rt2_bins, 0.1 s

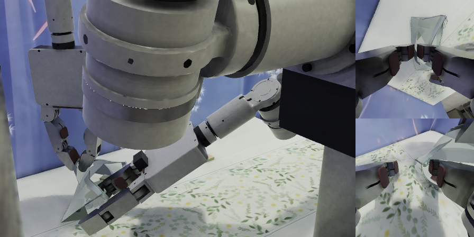R 458 277 30, 41 72 -57, 84 -54 -8, 100. L 576 242 77, -3 -3 -100, -79 -61 4, 18. Camera -342 628 582, 75 -55 -37, -59 -81 0

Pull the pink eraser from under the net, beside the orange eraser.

0 129 125 128 128 128 127 2 128 128 128 128 128 128 209
